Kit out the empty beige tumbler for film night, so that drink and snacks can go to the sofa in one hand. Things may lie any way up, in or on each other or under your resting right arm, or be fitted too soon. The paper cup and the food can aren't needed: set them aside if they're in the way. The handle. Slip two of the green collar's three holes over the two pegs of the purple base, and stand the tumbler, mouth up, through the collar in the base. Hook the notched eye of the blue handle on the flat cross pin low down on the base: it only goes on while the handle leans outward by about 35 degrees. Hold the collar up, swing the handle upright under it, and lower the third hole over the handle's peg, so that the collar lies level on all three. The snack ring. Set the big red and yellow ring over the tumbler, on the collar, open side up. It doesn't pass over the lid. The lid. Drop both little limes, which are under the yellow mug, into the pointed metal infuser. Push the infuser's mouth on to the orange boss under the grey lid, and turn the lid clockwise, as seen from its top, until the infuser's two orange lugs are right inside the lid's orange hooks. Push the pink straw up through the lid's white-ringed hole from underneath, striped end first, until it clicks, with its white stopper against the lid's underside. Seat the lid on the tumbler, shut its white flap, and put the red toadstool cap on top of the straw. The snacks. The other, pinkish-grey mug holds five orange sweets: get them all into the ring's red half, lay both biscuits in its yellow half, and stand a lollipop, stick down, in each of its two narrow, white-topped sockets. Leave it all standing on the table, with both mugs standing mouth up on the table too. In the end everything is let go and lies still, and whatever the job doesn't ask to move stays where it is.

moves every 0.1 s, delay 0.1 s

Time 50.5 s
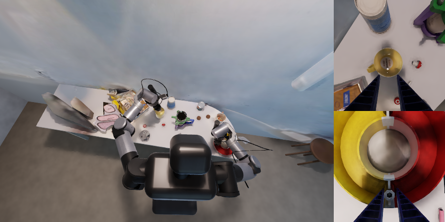C566 R604811316524597492469500405024e619733264 L479778382525596513548500412033e433707316

R500500500500500500484
R500500500500500500484
R500500500500500500484
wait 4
R500480501
R499461501
R488452510500488501490
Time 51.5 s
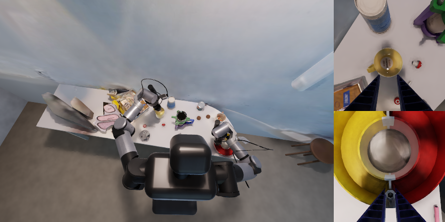C566 R604806315524597491469498405017e620732265 L479778382525596513548500412033e433707316

R476454514499476502490e510474529
R470456518498472503490e507471536
R471458517497471502490
R468460518498471502490
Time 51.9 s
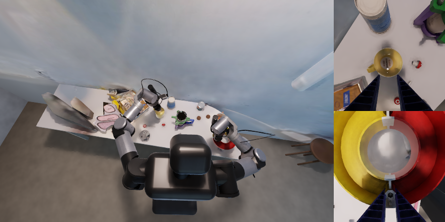C566 R594788320522597495500495400017e623722276 L479778382525596513548500412033e433707316

R469461518498471502490
R470465517497470502490
R470468517497471502490
R470472517497472503490
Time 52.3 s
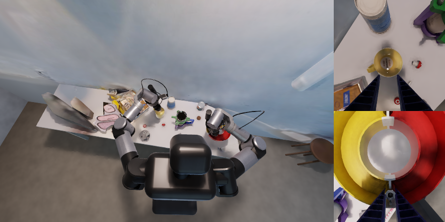C566 R581773327519598499543491410017e620711290 L479778382525596513548500412033e433707316

R469474517498471503490
R469477516498471502490e481478527
R468479516497472502490e478479526
R468482517497472503490
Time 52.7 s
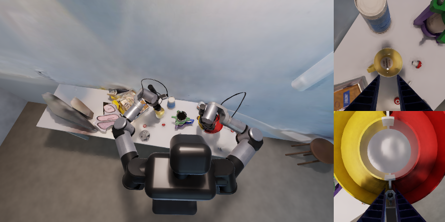C566 R570764332515599502573490433017e614703301 L479778382525596513548500412033e433707316

R468484517497472503490
R468487515497472503490
R468490515497472503490e475482518
R469493515497472502490e475480517
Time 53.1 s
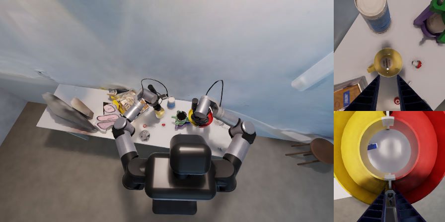C566 R555758339509600502596492475017e603699311 L479778382525596513548500412033e433707316

R469494517497472502490
R467497515497472503490
R468499515497473503490
R468500516497473503490e469486511
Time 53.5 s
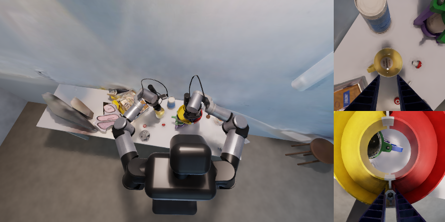C566 R542756345504600500598496518017e591694317 L479778382525596513548500412033e433707316

R468500516497472503490e467483510
R483499510499485501490
R495499503
hold
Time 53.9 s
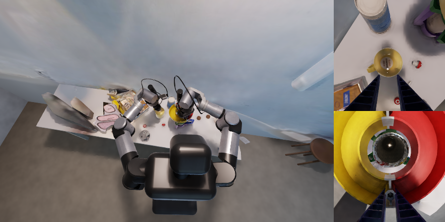C566 R532756350501600498589500546017e582690320 L479778382525596513548500412033e433707316

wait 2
R500502501
R500505500
R499506500500501500490
R499506500e500489500
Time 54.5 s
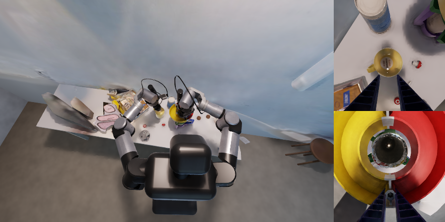C566 R533757350502600498589499545017e582690320 L479778382525596513548500412033e433707316

R498506500e500486500
R502505502
R500506501
R501504498
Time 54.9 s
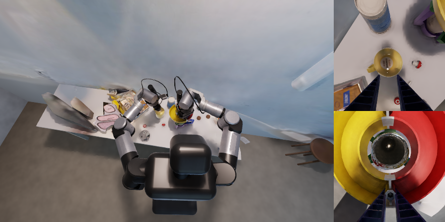C566 R532759350502600498589499545017e582687320 L479778382525596513548500412033e433707316

R502503496
R502502495e505491499
R502504496e504490499
R502504498
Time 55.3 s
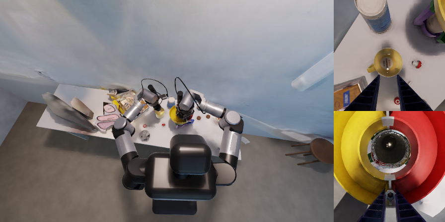C566 R533761349501600498590500545017e583687319 L479778382525596513548500412033e433707316

R501504498
R500504498502501501490
R501505498503501502490
R501506497503499502490
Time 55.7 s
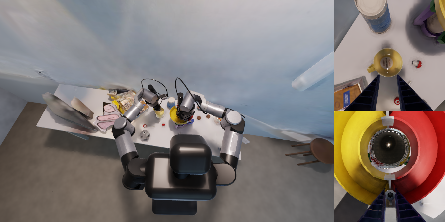C566 R533762348501600500590499544017e585686319 L479778382525596513548500412033e433707316

R501504498
R500504498503500501490
R500505498504500502490
R501506496504499503490
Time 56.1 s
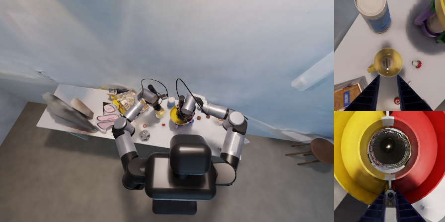C566 R534764348499600504590499544017e588686318 L479778382525596513548500412033e433707316

R501505497503500502490
R501505498504500502490
R500506498505500503490
R501506497505500503490
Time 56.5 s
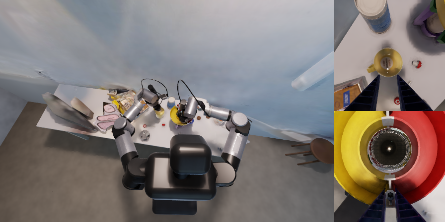C566 R534766347495599510590500544017e593687316 L479778382525596513548500412033e433707316

R500505497503499502490
R500502499
hold
hold
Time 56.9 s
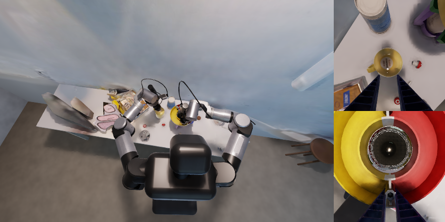C566 R534767346493599514590500544017e596688315 L479778382525596513548500412033e433707316

hold
R499507500504500502490
R499513500508500504490
R500516497506500503490
R499516498503499502490
R499515499
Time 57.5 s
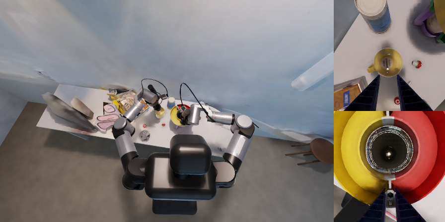C566 R534772347489597522590500544017e599690313 L479778382525596513548500412033e433707316

R500515499
R499513499
R499511499
R500506499
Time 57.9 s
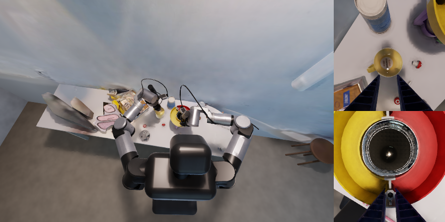C566 R534777347489597523590500545017e599692313 L479778382525596513548500412033e433707316

R500502499
hold
hold
hold
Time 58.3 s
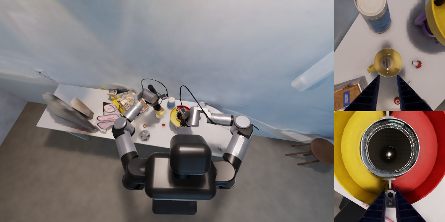C566 R534778347489597523590500545017e599693313 L479778382525596513548500412033e433707316

R499500500500501500518
R499500500500500500518
R500500500500500499515
hold
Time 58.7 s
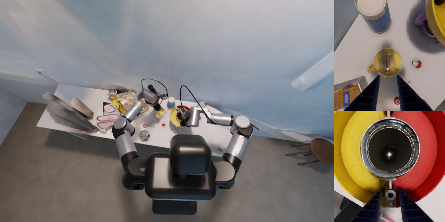C566 R534778347489597523590500544033e599693313 L479778382525596513548500412033e433707316

hold
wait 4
R502482496
R504463491
R518474485506499504500
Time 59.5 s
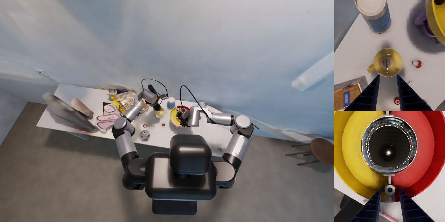C566 R535773345490597522590499543033e602691312 L479778382525596513548500412033e433707316

R533496478512498507500
R544521479512498507500
R541532488512497508500e551514447
R540539501511498507500e538518453
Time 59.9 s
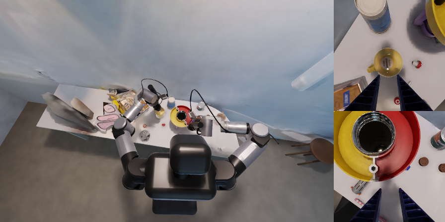C566 R548773342480590539589500546033e618689299 L479778382525596513548500412033e433707316

R536541511510499506500
R534542522508500505500
R532542527507500504500
R529540533507500504500
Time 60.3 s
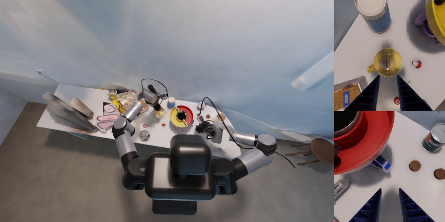C566 R561788349471580552588500548033e628696285 L479778382525596513548500412033e433707316

R526540534506500504500
R527539537507501503500
R527538537507500503500
R517523522504500502500
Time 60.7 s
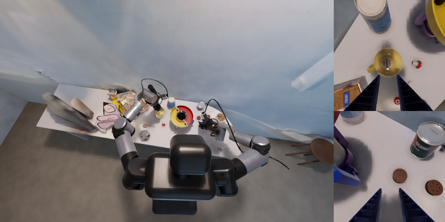C566 R570802361467574559587500549033e627705284 L479778382525596513548500412033e433707316

R510508507
hold
hold
hold
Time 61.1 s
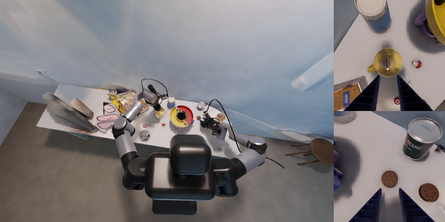C566 R574808367466571562587500549033e625710285 L479778382525596513548500412033e433707316

R498503503500500500526
R496506505500500500526
R494510509500500500515
R493514512
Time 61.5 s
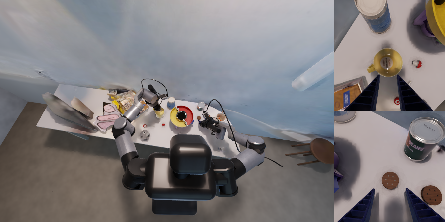C566 R573810368466571562587500549058e623711286 L479778382525596513548500412033e433707316

R493515514
R494515514
R497509509
R500503503
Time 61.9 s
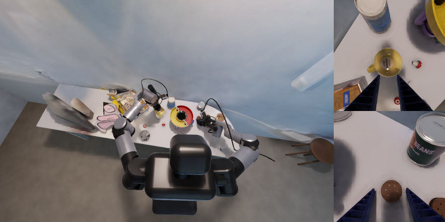C566 R570815373465571561587500549059e618716291 L479778382525596513548500412033e433707316

hold
hold
hold
R500500501500501500460
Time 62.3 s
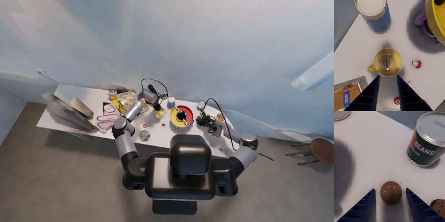C566 R570816374466571562587500549059e618716291 L479778382525596513548500412033e433707316

R500500501500501500460
R500500500500500500460
R500500499499500500463
R500500499499500500463
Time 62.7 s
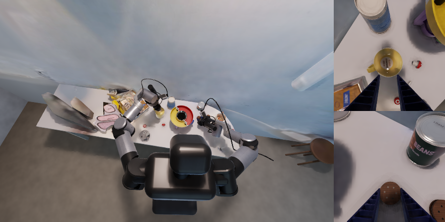C566 R570816374466571562588500548037e617716291 L479778382525596513548500412033e433707316

R501500500500500500463
hold
hold
hold
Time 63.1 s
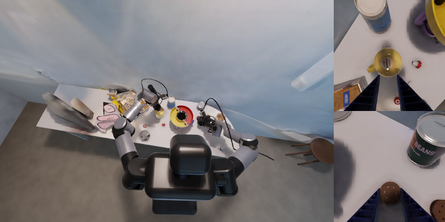C566 R570816374466571561587501548037e618715291 L479778382525596513548500412033e433707316

hold
R501481500
R500463500
R492449501501497500490
R484447498500493501490
R482446498500491500490
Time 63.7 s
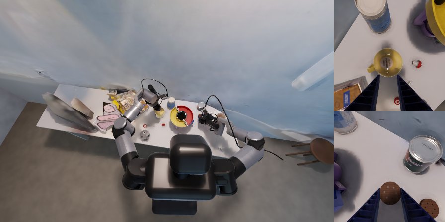C566 R569801374465571561587500550037e622704292 L479778382525596513548500412033e433707316

R481446498501491500490
R480446498500491500490
R481446498500491500490
R481446499501491500490e497461497
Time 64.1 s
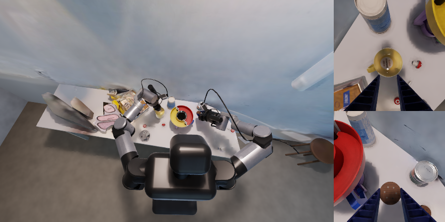C566 R563782373458571556581501559037e622686294 L479778382525596513548500412033e433707316

R481448498501491499490e502475490
R469452496500489500490
R458456497501487501490
R451475494500486501490
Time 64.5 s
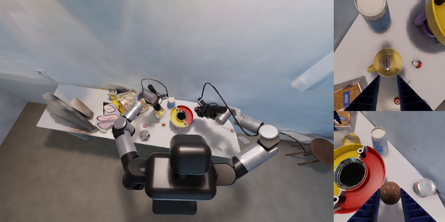C566 R552760372450572549570500571037e620673294 L479778382525596513548500412033e433707316

R445485494500485501490e486509519
R444499493500485500490e482517524
R445506494500484500490
R448517493500482500490
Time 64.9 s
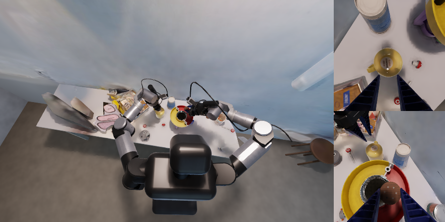C566 R530755369440571537553500585037e614677301 L479778382525596513548500412033e433707316

R451522495500482501490
R456531495499482500490
R458535496499482500490
R477521498499490500490
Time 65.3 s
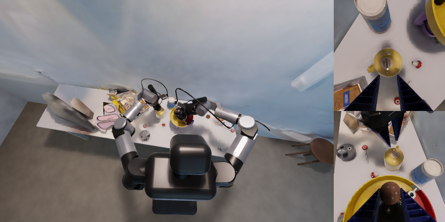C566 R511766367433571519527499596037e603688311 L479778382525596513548500412033e433707316

R494506500
R500499502e502504499
Re502505499
hold
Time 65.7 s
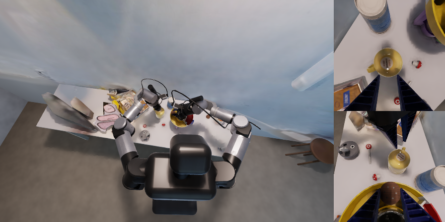C566 R507769367432571516522500598037e599694314 L479778382525596513548500412033e433707316

hold
hold
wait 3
R502503499500501501490
R504505499
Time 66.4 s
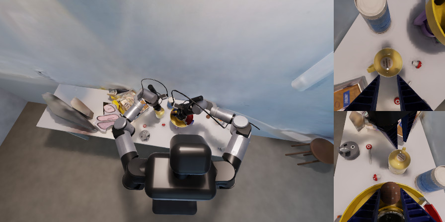C566 R507769366432571516522500598037e599695313 L479778382525596513548500412033e433707316

R504513499500502500490
R501518500
R500522498
R500522500
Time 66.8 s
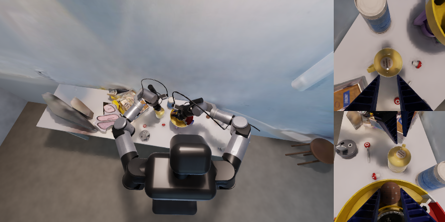C566 R508775366432571517524500597037e599697313 L479778382525596513548500412033e433707316

R501513500
R501504500
hold
hold
